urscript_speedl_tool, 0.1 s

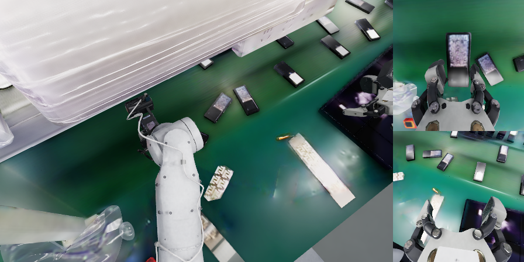R 458 575 365, -66 57 50, 61 0 79, 120. L -126 651 273, -34 84 43, 85 7 53, 55. Camera 753, 0 92 40, 100 0 0

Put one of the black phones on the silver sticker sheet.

speedl(in_tool([0.000, 0.000, 0.000, 0.00, 0.00, 0.00]), a=5) # right
rq_move(0) # right
speedl(in_tool([-0.119, 0.246, -0.131, -0.14, 0.16, 0.30]), a=5) # left
rq_move(225) # left
